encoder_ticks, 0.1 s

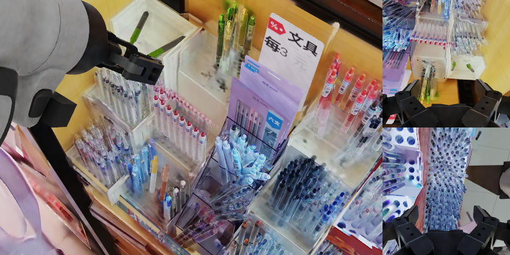R joints 0 -40 -1 -154 0 112 46, 324 -236 294, -3 2 -100, -100 3 4, 85. L joints -8 -56 10 -158 9 137 134, 395 242 421, 57 -3 -82, 6 100 0, 85. Camera 115 -21 914, 41 25 -88, 50 -86 -1
2045,1592,2035,296,2049,3323,2569,85,1959,1406,2160,248,2150,3607,3572,85

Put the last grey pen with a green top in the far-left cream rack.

done
